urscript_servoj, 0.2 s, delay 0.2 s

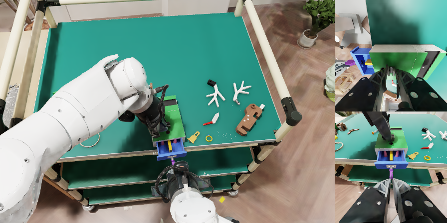R joints -86 -70 46 -114 57 40 -62, 416 -39 26, 69 7 -72, 9 -100 -2, 8. L joints 7 -82 20 -42 130 -24 54, 543 -26 59, 4 -40 -92, 100 9 0, 17. Camera 179 6 746, 51 -5 -86, -9 -100 1
servoj([-1.5085, -1.2252, 0.8034, -1.9827, 0.9911, 0.6977, -1.0794]) # right
rq_move(232) # right
servoj([0.1255, -1.4246, 0.3565, -0.7389, 2.2702, -0.4190, 0.9353]) # left
rq_move(205) # left

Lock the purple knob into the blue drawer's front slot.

servoj([-1.4255, -1.2348, 0.7955, -1.9107, 1.0352, 0.6947, -1.0673]) # right
rq_move(255) # right
servoj([0.1293, -1.4218, 0.3559, -0.7406, 2.2684, -0.4204, 0.9316]) # left
rq_move(255) # left
